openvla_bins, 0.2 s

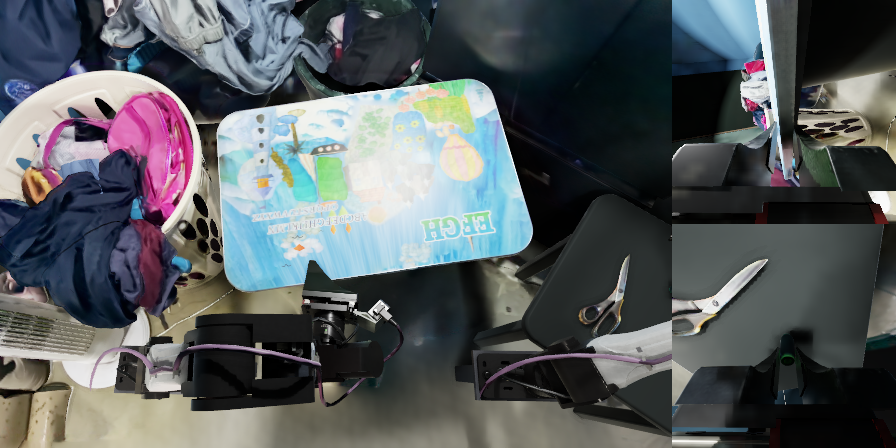R 684 128 849, -11 11 99, 83 -54 15, 23. L -39 88 834, 9 -86 51, 3 51 86, 23. Camera 1355, -5 -32 -95

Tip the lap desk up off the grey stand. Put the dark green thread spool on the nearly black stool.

127 126 122 127 127 129 146 127 123 120 128 128 128 0
